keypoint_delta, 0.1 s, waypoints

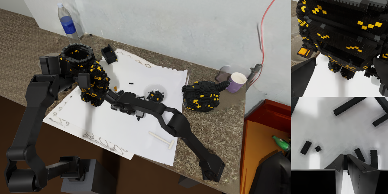R -83 843 478, 7 90 44, 96 6 -29, 4. L -321 571 485, -2 64 77, 100 1 1, 86. Camera 861, 1 83 56, 100 -1 0

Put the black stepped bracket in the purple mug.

R501472500504501497495500500 L500500500500500500500500500
